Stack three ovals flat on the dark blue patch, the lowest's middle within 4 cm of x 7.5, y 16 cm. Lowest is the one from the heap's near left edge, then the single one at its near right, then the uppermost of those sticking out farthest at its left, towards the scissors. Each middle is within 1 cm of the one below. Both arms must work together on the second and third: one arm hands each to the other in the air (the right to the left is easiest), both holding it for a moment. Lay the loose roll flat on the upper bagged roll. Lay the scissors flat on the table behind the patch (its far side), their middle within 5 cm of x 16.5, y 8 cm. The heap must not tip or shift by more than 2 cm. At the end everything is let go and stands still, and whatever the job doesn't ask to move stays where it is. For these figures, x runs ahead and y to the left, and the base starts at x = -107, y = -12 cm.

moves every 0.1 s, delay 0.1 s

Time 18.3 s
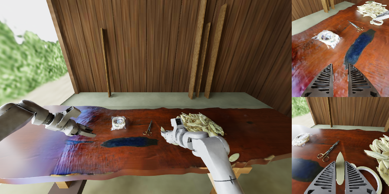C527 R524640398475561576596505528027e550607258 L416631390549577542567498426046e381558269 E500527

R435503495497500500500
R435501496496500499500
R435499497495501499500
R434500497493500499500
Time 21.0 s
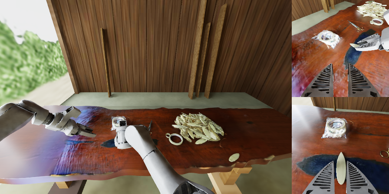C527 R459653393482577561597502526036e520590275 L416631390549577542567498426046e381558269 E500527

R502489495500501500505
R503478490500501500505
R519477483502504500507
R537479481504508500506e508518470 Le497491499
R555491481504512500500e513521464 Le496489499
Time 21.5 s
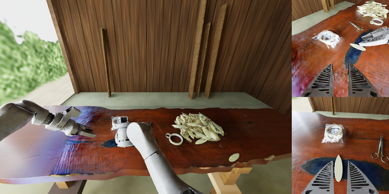C527 R464642391485575565598502521042e520592270 L416631390549577541567497426046e380558269 E500527

R562498483504514499500 L497498501
R568504483504515498500
R569505485504516498500
R570507485503516498500e505508463 L502501499
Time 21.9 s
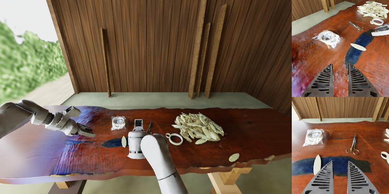C527 R488639386498569572600501502044e525599256 L415630390548577542567498426046e380556269 E500527

R569506485503516499500e501504464 Le497490500
R564506483502515500500 L514501498502503500500e497492498
R565506483501515499500 L525499498504506500500
R568505484501516498500 L541503492505509499500
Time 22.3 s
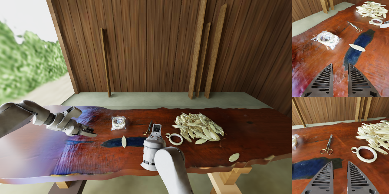C527 R516639382515566574598500480044e527601244 L419630390549576542565499424046e379554269 E500527

R568504485501516498500e493495480 L549504491506511499500
R568504485500515498500e489493484 L553506489506512498500
R561505484500515500500 L553506489506512498500
R563503485500515500500 L551506489506512499500
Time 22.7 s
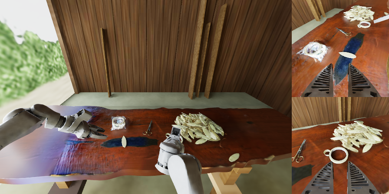C527 R543640378533564570591499458044e526601239 L437631387557571541553506416046e380558267 E500527

R566503485499515500500 L551505490506512499500
R565502486499515500500 L551504491506511499500
R563502486499515500500e489494513 L551503492506511499500
R562500488499515501500e489494521 L543501494505509499500
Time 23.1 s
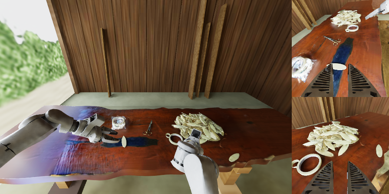C527 R571641372547564560580498440044e526600241 L457633383564568537539513409046e382563268 E500527

R560499489498515502500 L533499497505507499500
R560500491498515502500 L518500499503504500500
R559502492499515503500 L508500499
R556509492498514504500 L503500500
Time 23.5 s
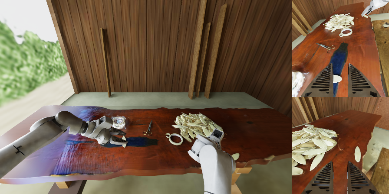C527 R599642367558567547564498423044e524599251 L467633381567566535531518407046e384565270 E500527

R553512493498513504500
R538510498498509503500
R524508500499506502500 L501502499
R510504501
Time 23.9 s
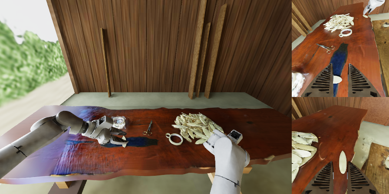C527 R619646364562570535550499413044e527598264 L468633381567566535531518407046e384565270 E500527

R503501501
hold
hold
R499502499
